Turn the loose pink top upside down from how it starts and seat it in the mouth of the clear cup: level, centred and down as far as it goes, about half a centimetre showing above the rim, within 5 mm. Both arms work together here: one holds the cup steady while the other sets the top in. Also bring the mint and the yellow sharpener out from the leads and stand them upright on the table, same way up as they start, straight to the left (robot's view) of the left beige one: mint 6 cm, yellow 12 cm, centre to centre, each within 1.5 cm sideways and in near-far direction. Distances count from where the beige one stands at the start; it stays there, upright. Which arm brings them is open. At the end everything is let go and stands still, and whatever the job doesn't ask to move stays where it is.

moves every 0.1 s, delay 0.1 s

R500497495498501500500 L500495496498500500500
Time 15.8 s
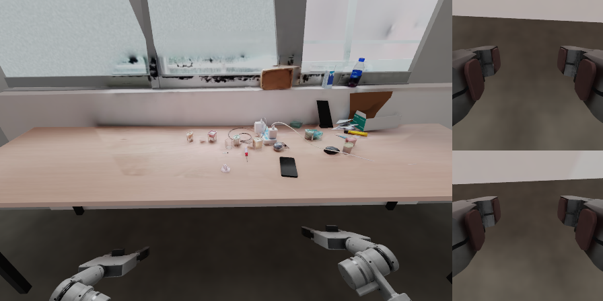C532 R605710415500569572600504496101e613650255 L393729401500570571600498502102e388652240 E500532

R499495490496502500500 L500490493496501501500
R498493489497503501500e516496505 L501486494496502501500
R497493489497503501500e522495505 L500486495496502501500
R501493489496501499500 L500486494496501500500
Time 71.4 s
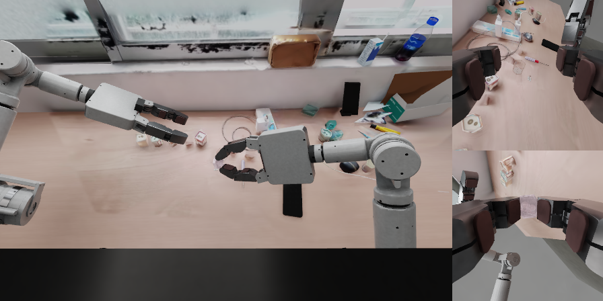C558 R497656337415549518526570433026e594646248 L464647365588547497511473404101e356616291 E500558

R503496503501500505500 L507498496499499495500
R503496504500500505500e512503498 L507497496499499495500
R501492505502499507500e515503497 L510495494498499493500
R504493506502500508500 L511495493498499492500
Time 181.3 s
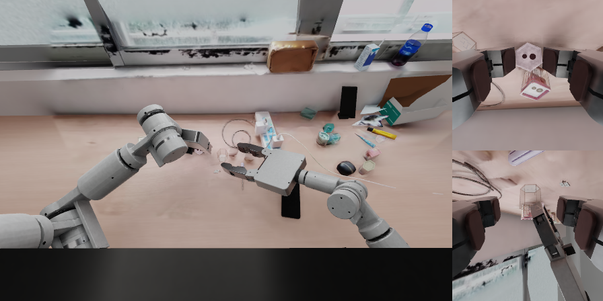C558 R507691360427545551442497419101e617645227 L470700375514592536403505525042e401633284 E500558

L500490493
L501491493
L501494496
L501498499
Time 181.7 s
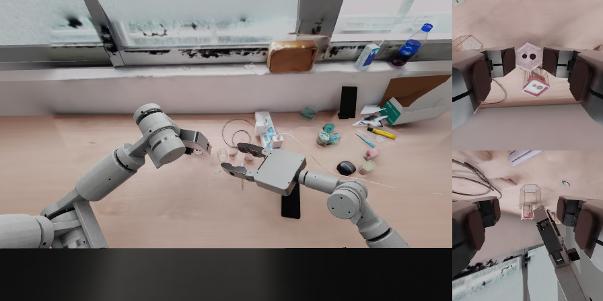C558 R507691360427545551442497419101e617645227 L470697372515592536403505525042e401633284 E500558

hold
hold
R496504502501500500487 L500494499499498499500
R491507505501500500487 L500489497499496498500
R490508506 L501487498500495497500
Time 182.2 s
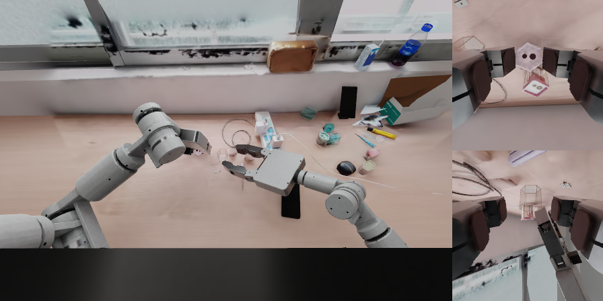C558 R506692360427545551442497419085e616645227 L470696371515592536403506523042e402633284 E500558

R490507506 L501487498500494497500
R490508506 L501487497499494498500
R489508506 L501488497499495498500
R492505504 L501491499499497498500
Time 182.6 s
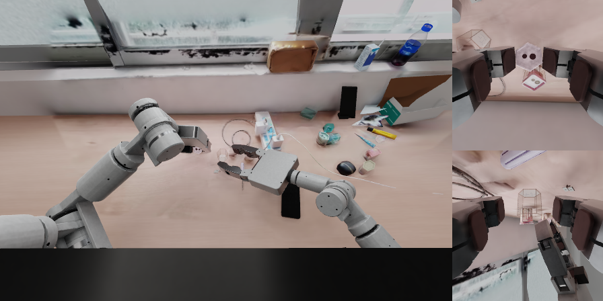C558 R501696363427545551442497419087e613645230 L470690370515592536402510514042e405633284 E500558

R493504504500499500487 L501490498499495497500e500498503
R492505505500499500490 L501487498499492496500e501497503
R491505507500500500505 L502485498499491496500
R492504506 L501488498499492496500
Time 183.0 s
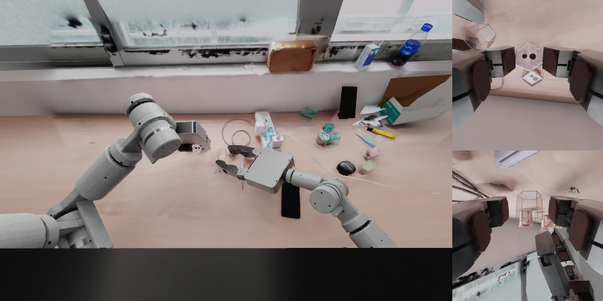C558 R498699365426545551442497418072e611646233 L470686368516592536401515503042e406632284 E500558

R495501503500500500496 L504488498498489494500
R498500501 L504487498497485493500e505497503
R500500501500500500496 L506487498497484492500e503496505
R500500501500500500493 L505487500498484492500
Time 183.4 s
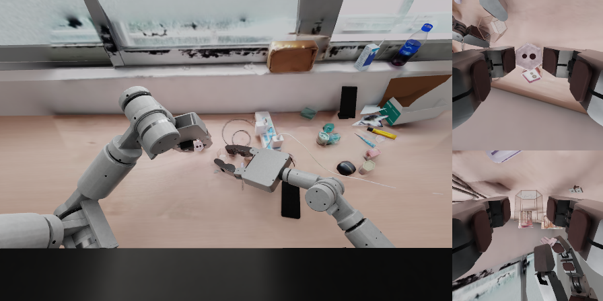C558 R497699366426545551442497418059e609646234 L472681368518592536405525483042e410632284 E500558

R499500501500500500496 L505488499497484492500
R498501501 L506487499497484492500e505496504
R498501501 L507489499497483492500e499496506
R498501501 L505491501497484492500
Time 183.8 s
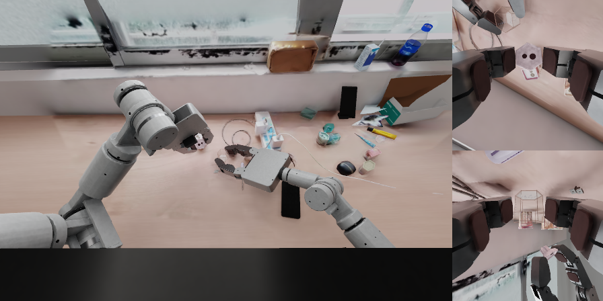C558 R496700366426545551442497419054e609646234 L475676367519591536416535458042e413631284 E500558

L506495500496484492500
L508498499496483492500e501498502
L509499499496484492500e494498504
L505500501496485493500
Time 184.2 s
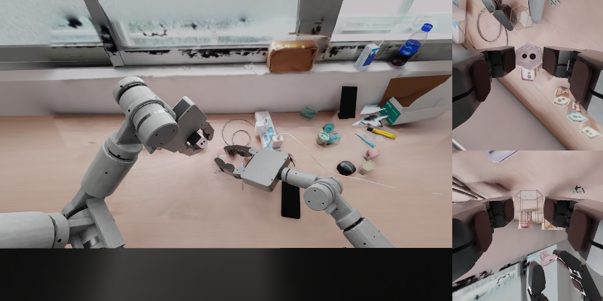C558 R496700367426545551442497419055e609646234 L477675367521591536434540437042e415630285 E500558

L506499501496484492500
L508500499496484492500e497500500
L508501499496484492500e491499504
L505500501497484493500
